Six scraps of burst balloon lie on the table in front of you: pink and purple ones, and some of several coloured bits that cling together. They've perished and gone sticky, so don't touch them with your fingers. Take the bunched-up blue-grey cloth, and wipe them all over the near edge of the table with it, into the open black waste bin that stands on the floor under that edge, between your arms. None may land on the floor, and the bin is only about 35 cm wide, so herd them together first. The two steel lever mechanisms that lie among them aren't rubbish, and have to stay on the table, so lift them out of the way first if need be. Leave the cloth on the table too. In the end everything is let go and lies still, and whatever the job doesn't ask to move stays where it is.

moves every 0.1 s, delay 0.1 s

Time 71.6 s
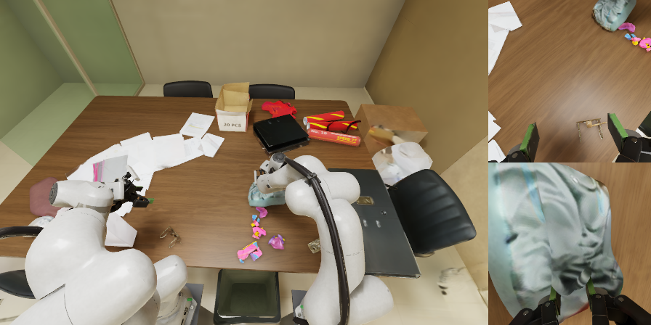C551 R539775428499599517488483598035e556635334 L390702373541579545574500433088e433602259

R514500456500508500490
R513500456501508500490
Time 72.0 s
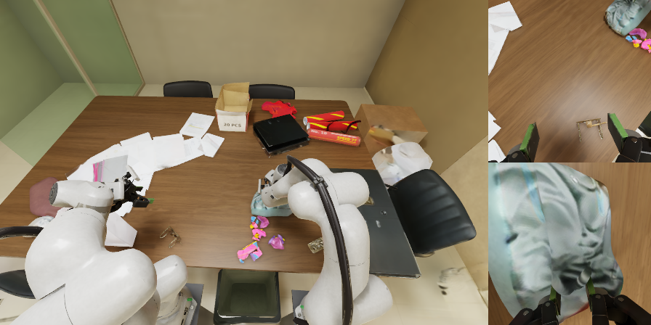C551 R544775410501599517500483599035e556626327 L390702373541579545574500433088e433602259

R513500455500509500490
R513500455500513499490
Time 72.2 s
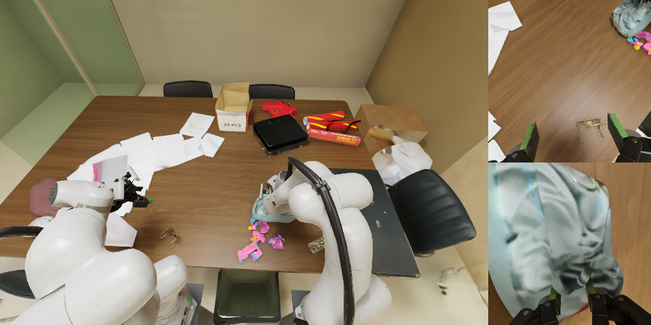C551 R547775401502599517507483598034e556623323 L390702373541579545574500433088e433602259

R513499455500518499490
R510499456501524499490
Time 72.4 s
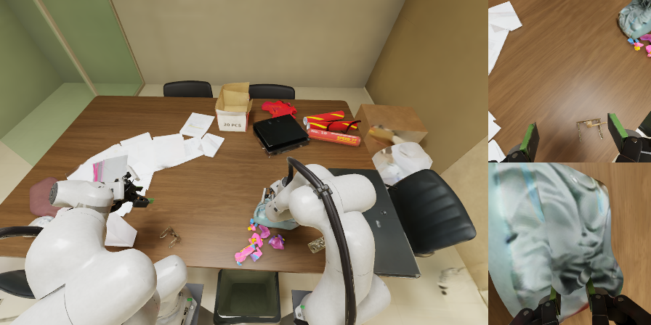C551 R550775391504599516518483597034e554620319 L390702373541579545574500433088e433602259

R508499458501529500490
R504499462501531500490
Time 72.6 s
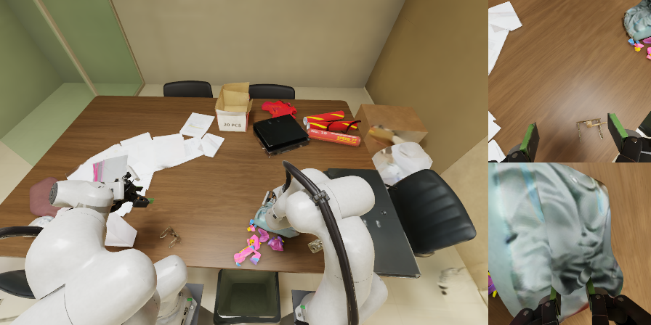C551 R552775382508599515538483591034e551618315 L390702373541579545574500433088e433602259

R501499464500531499490
R497499464500531499490
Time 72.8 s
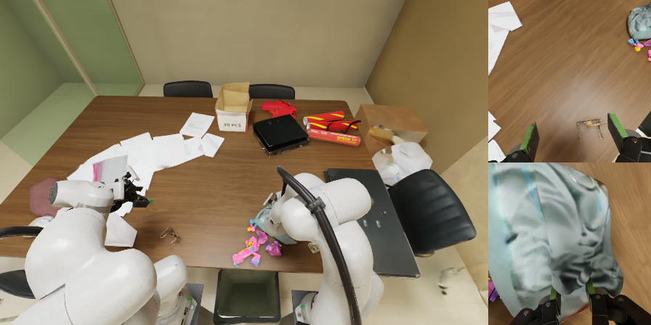C551 R552775374511599513558483579034e546616310 L390702373541579545574500433088e433602259

R493499464500531500490
R490499463500531500490
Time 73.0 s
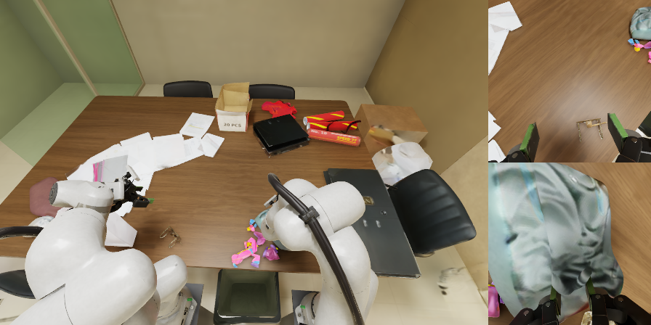C551 R551775367514598510576483563034e542615306 L390702373541579545574500433088e433602259

R488499463500531499490
R484499466500528499490
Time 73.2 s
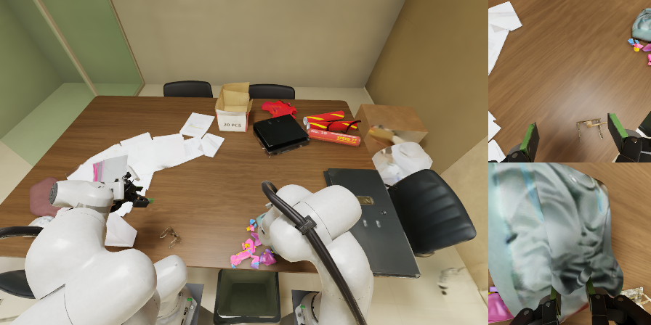C551 R549775359516599506588483543034e538615301 L390702373541579545574500433088e433602259

R484499470500525500490
R493499484500514500490
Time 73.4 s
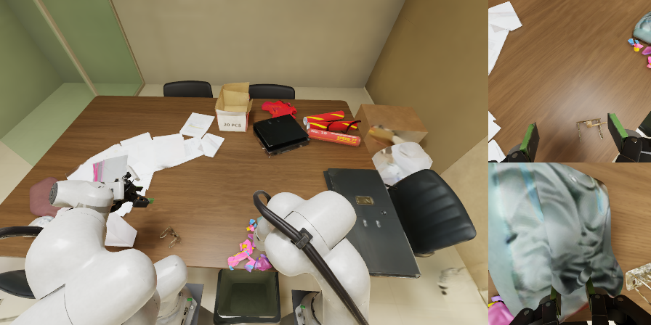C551 R545775352517598503595482524034e535614295 L390702373541579545574500433088e433602259

R499499496
R502500502
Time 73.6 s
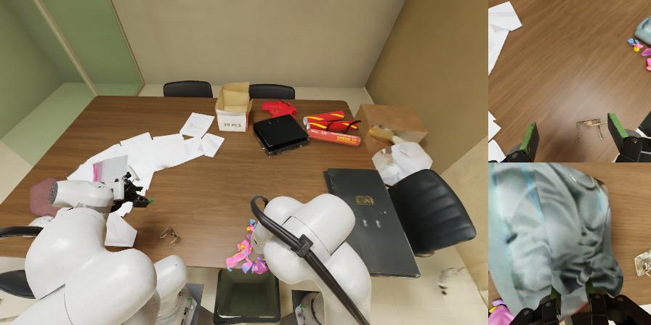C551 R544775349518598501597482517034e534614293 L390702373541579545574500433088e433602259

R502500501
hold
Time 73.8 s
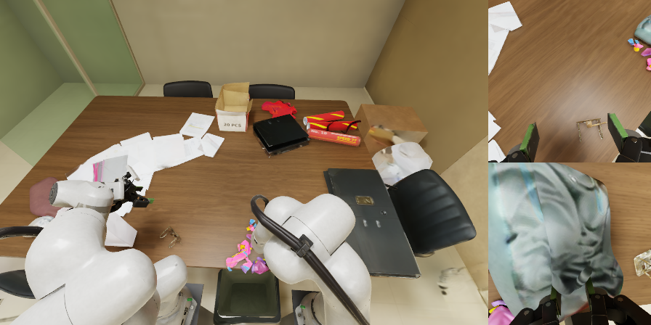C551 R544775349518598501597482517033e534614293 L390702373541579545574500433088e433602259

hold
hold
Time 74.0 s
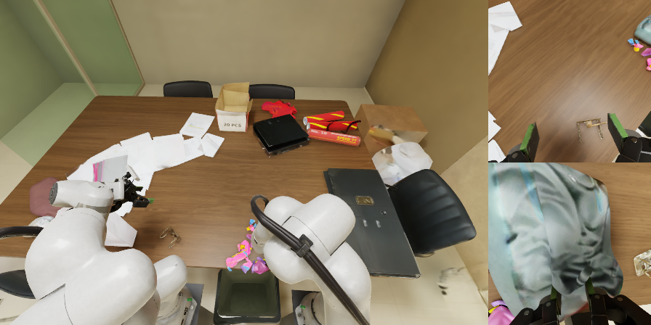C551 R544775349518598501597482517033e534614293 L390702373541579545574500433088e433602259

hold
R500500501500500500474
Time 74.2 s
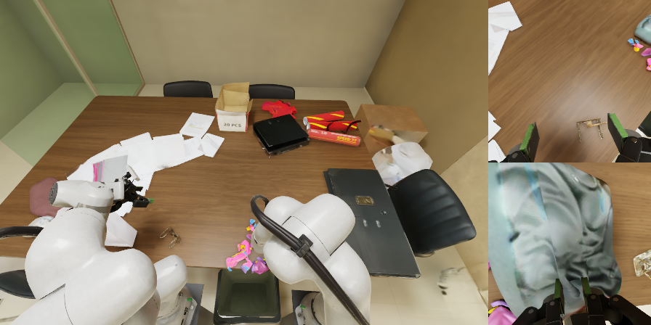C551 R544775350518598502597482517026e534614293 L390702373541579545574500433088e433602259

R500500500500500500474
R500500500500500500474
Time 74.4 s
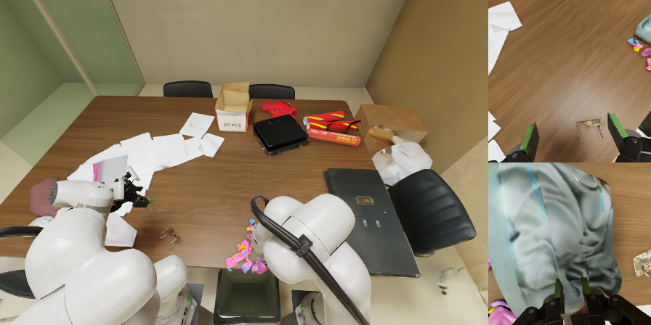C551 R544775350518598502597482517025e534614293 L390702373541579545574500433088e433602259

hold
R497502517500494500490
R495503533500489500490
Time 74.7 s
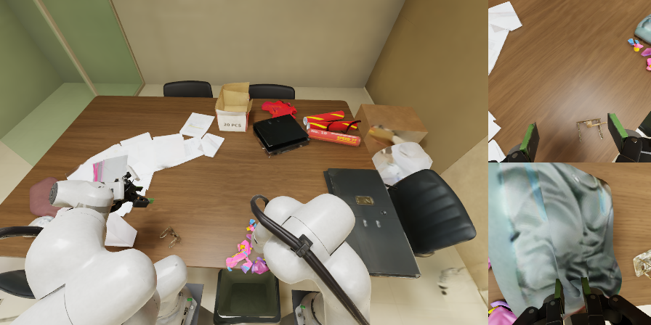C551 R544775351518598502597482519025e534614294 L390702373541579545574500433088e433602259

R492503545500486500490
R491502544499483500490
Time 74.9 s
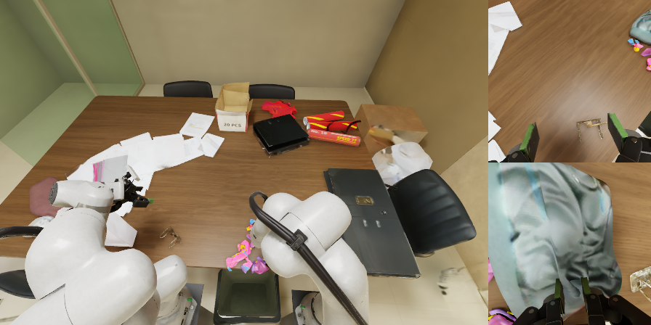C551 R543775359517598504594482528025e533616297 L390702373541579545574500433088e433602259

R485502542500480500490
R483502541500478500490
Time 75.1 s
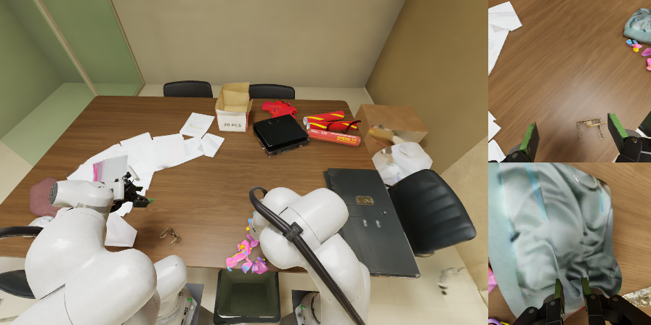C551 R541775368516598507589482541025e533618301 L390702373541579545574500433088e433602259

R477502537500474500490
R474502533500471500490
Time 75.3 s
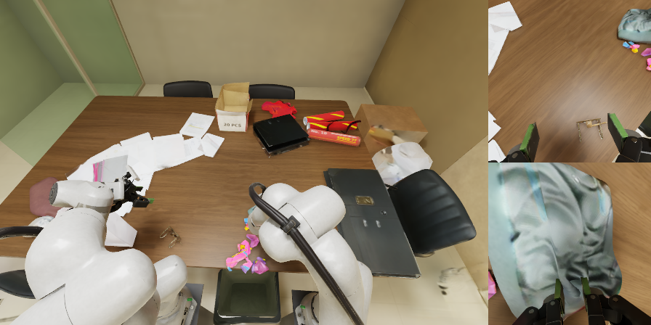C551 R537775376515598510580482557025e533620305 L390702373541579545574500433088e433602259

R469502526500469500490
R467503522500469500490
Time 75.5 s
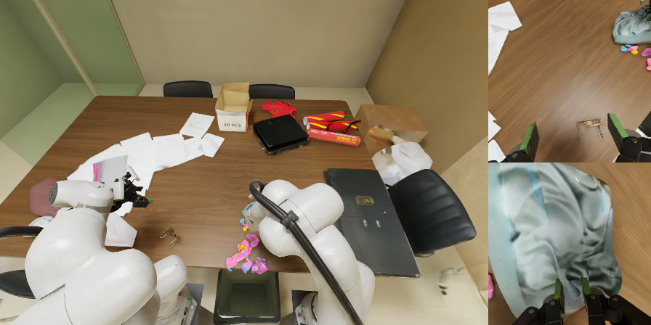C551 R531775383513598513565482574025e533621308 L390702373541579545574500433088e433602259

R463503515499470500490
R462503512499470500490
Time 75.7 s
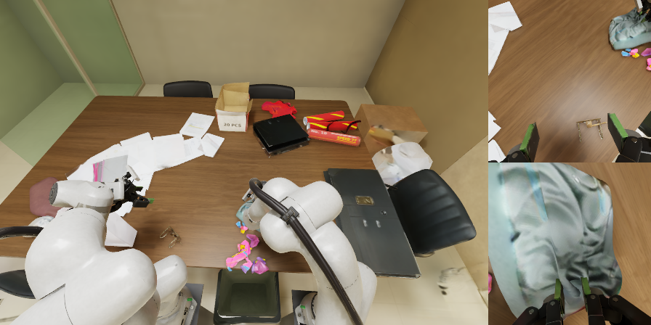C551 R524775387509598516545482587025e534622310 L390702373541579545574500433088e433602259

R462503499500470500490
R463503490500470500490
